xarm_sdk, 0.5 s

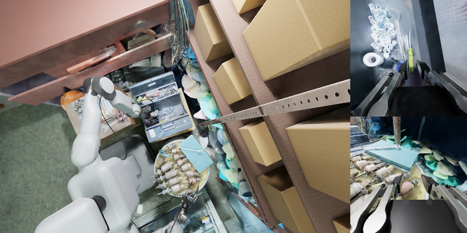R 377 -274 99, 74 41 -54, 55 -82 14, 49. L 321 264 -137, 32 -41 -85, -16 -91 38, 24. Camera 427 138 1230, 3 7 -100, 90 -44 0
right.set_servo_cartesian([377.5, -274.3, 98.9, 165.4, -56.4, 46.3])
right.set_gripper_position(417)
left.set_servo_cartesian([320.6, 263.8, -137.3, 155.9, -21.0, -1.0])
left.set_gripper_position(202)

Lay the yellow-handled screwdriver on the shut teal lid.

right.set_servo_cartesian([377.4, -274.3, 98.8, 165.5, -56.5, 46.2])
right.set_gripper_position(424)
left.set_servo_cartesian([329.6, 257.8, -154.5, 155.8, -21.2, -0.9])
left.set_gripper_position(191)
